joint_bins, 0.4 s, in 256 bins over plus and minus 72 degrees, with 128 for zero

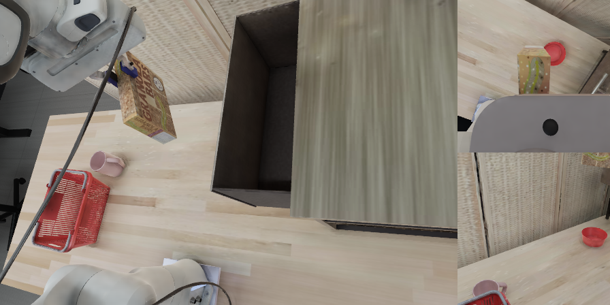R joints -1 -24 -7 -120 -3 97 12, 419 -77 497, 1 0 -100, 43 -90 0, 25. Camera 151 -500 869, 27 42 -87, 13 -91 -40

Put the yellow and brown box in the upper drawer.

120 134 117 151 125 112 126 73
